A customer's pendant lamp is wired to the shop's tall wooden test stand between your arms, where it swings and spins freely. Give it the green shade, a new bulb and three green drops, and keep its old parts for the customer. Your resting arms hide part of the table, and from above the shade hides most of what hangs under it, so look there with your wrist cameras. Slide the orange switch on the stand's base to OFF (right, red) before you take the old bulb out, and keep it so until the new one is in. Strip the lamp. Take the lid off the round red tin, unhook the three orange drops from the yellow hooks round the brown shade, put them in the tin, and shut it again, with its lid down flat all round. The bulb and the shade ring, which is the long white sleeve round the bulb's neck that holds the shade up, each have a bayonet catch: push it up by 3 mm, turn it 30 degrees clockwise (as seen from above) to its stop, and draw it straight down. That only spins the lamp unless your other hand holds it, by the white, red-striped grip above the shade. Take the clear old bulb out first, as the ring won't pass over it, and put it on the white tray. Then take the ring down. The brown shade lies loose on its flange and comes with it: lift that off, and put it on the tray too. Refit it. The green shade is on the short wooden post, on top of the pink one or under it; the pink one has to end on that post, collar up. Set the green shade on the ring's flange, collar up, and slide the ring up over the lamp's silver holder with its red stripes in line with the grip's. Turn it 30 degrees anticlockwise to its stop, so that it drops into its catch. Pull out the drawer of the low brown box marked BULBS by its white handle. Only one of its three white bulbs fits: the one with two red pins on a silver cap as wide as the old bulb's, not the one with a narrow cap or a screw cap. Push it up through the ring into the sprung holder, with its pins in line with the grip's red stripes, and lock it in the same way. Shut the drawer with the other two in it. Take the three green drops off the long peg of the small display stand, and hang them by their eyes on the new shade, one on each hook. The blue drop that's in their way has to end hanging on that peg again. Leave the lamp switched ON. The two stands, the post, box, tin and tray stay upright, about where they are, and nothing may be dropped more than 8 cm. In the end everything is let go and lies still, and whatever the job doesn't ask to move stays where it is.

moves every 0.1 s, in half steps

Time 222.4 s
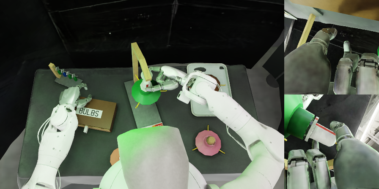C566 R507711352410531470525480405045e614706284 L437767369541580543453478585028e409727246

L499510566503526531500e488466584
L479504561503522534500e488460575
L465496553502518533500e489456565
L454492544500516531500e490458552
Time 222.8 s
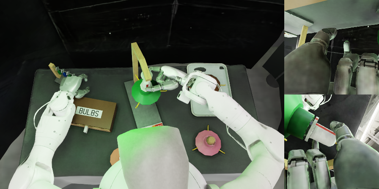C566 R507711352410531470525480405045e614706284 L432768380527588539474468591028e407719261

L451490536502512527500e493464541
L459490524500508520500e495472528
L475492514500504511500e496482516
L492496506e499492507
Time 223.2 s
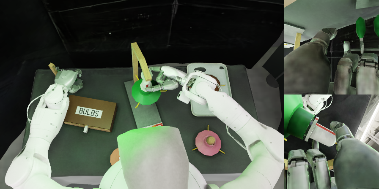C566 R507711352410531470525480405045e614706284 L425766385518591538483465592028e406714267

hold
hold
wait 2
L489506506e504500507
L469518520e517502523
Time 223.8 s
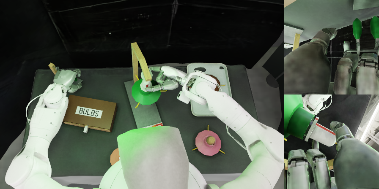C566 R507711352410531470525480405045e614706284 L423768386518591538483465592028e406714268

L461526526e526504534
L472520517e521502527
L490508507e510502513
hold
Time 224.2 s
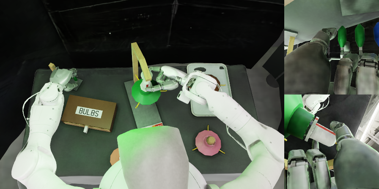C566 R507711352410531470525480405045e614706284 L418771389518591538483465592028e410714272

hold
hold
hold
L500502500499502501478
L500500500500502500478
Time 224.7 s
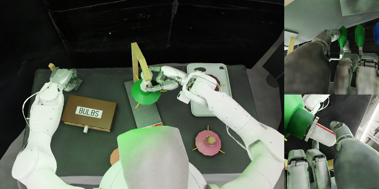C566 R507711352410531470525480405045e614706284 L418771389518591538483465592014e410714273

L500500500500500500494
hold
hold
hold
L500496500500500500504
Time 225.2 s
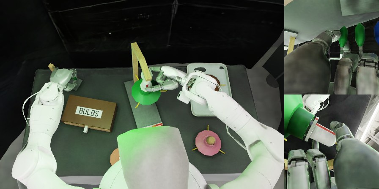C566 R507711352410531470525480405045e614706284 L418771389518591537483465592013e410714273

L500492500
L500494500
hold
hold
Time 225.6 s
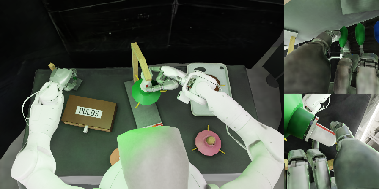C566 R507711352410531470525480405045e614706284 L418770389518591537483465592013e409714272

hold
hold
hold
L506500497e499500496
L521500490e493502487
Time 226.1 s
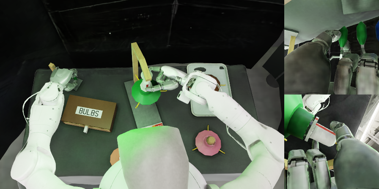C566 R507711352410531470525480405045e614706284 L420770388518591538483465592013e409714272

L525500489e491504486
L511500494e496502493
hold
hold
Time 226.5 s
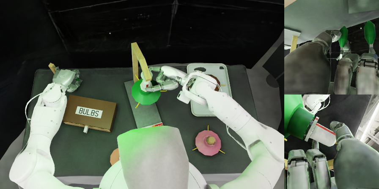C566 R507711352410531470525480405045e614706284 L422770387518591538483465592013e408714270

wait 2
L521478490
L539454480
L523470486
L503494497
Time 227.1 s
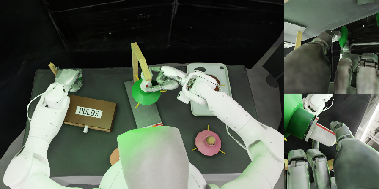C566 R507711352410531470525480405045e614706284 L427764385518591537483465592012e405713267

hold
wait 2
L524492504499506499500e503498508
L585474511496524496500e513494530
L658448513494548492500e526484554
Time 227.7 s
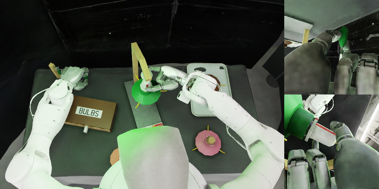C566 R507711352410531470525480405045e614706284 L440761386525591532495468595012e407711272

L705422503493564493500e536472572
L718402482491572497500e543458579
L705396458490574501500e544448577
L668406444490568507500e543444568
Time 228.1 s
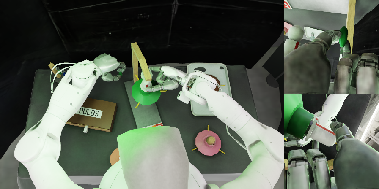C566 R507711352410531470525480405045e614706284 L483742380536593508544476586012e415703286

L618424448493552510500e534450551
L569454464496532507500e521466530
L524482487499512501500e507486510
L504496499
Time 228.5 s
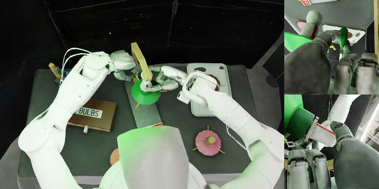C566 R507711352410531470525480405045e614706284 L495734374533594498561480577012e419697292

hold
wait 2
L506510489e496502496
L515526470501504501500e490506490
L515530470503504503500e490506490
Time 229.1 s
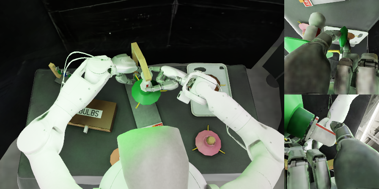C566 R507711352410531470525480405045e614706284 L497737370533595498563480575012e418697291

L506516486e496504496
L500504497
hold
hold
hold
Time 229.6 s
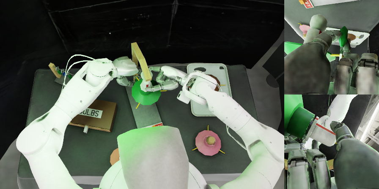C566 R507711352410531470525480405045e614706284 L498738369532595499563480575012e418698291

L500500500500500500520
L500500500500500500520
L500500500500500500512
hold
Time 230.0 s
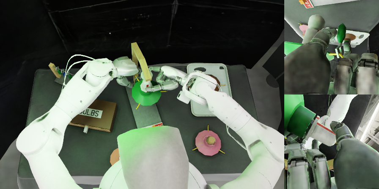C566 R507711352410531470525480405045e614706284 L498738369532595499563480575027e418698291

hold
hold
hold
L490486510
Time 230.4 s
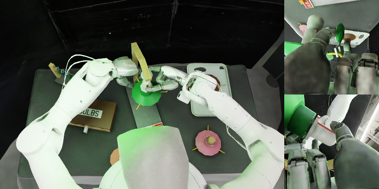C566 R507711352410531470525480405045e614706284 L497738369532595499563480575028e418697291

L482474519
L478460526
L472454528
L483472517
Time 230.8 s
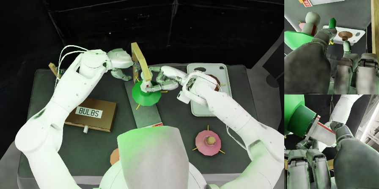C566 R507711352410531470525480405045e614706284 L492730374532595499563480575028e418694293

L499494504e501486504
Le500488503
L499498501
hold
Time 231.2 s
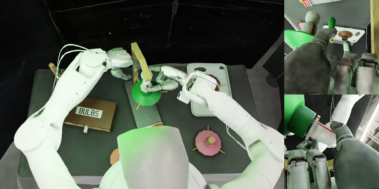C566 R507711352410531470525480405045e614706284 L492730374532595499563480575028e418692293

hold
hold
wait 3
L477512511500492500500e494506494
L418544532499472499500e479526476
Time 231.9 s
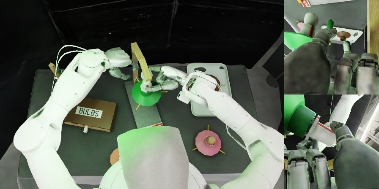C566 R507711352410531470525480405045e614706284 L488732376533595501558479578028e417694291

L349582545499450501500e460546452
L307604537497440506500e454550438
L309598520497446509500e459540439
L368566502497464509500e473524459
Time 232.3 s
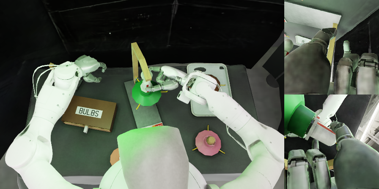C566 R507711352410531470525480405045e614706284 L452751383526596511526482595028e409702281

L446528498499486504500e489508483
L492506500
hold
hold
